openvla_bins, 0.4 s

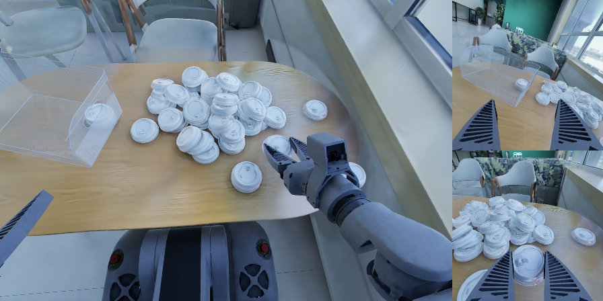R 137 -13 537, -22 -43 88, 97 -22 14, 63. L -352 94 347, -5 -65 76, 94 -28 -18, 119. Camera 545, 3 -48 -88

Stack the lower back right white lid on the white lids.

78 161 112 129 127 128 111 128 128 128 128 128 128 253
